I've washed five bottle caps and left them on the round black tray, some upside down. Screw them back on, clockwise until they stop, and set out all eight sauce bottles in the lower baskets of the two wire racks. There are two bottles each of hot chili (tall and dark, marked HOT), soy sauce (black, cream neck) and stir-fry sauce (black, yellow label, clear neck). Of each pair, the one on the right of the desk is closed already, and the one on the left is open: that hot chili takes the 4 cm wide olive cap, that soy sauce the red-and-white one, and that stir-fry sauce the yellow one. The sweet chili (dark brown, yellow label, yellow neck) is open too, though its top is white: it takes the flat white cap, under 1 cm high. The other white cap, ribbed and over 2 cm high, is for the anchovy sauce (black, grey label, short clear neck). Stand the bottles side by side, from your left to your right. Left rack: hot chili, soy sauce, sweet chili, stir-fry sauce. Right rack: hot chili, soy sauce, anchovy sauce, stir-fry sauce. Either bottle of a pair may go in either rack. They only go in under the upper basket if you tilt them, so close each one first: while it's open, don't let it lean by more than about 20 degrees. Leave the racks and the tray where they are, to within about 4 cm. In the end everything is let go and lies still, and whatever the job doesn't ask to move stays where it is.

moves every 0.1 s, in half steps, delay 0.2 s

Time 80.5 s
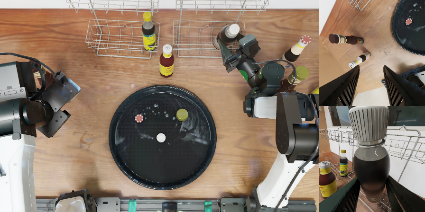C571 R553675371451487586586481546051 L438669305492594534575528440052

R507530531506502501490 L639576493475488495500
R506524523 L640576495476488496500
R506516523 L641576493479488496500
R506518523 L642578491479488496500
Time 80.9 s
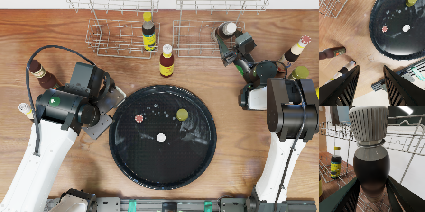C571 R553681378451481585586478545051 L464681304498598521572516432052

R506524523 L642580488477488498500
R505528519498502501490 L634580487477490498500
R505528516 L630574492481492495500
R505526519498502501490 L601568498487492493500
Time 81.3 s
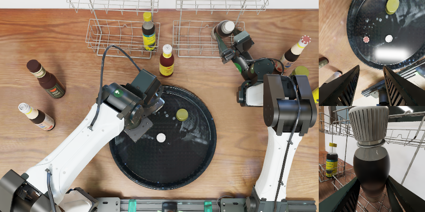C571 R553686382451481585586478545051 L489697302498600507571507430052

R505528522496502501490 L574570496491492495500
R506518526488502502490 L540560496493494498500
R506510529483502501490 L519554492493494501500
R505500522480502501490 L504540486493496503500
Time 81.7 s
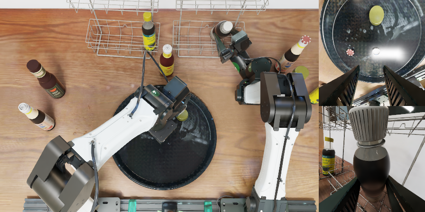C571 R553691385451485586586480546051 L500706303502600505572502431052

R504488515480502501490 L501526486494498505500
R505474509481502502490 L501516489495498504500
R503466507481502502490 L504514492495498504500
R504466505481502502490 L502514490495498504500
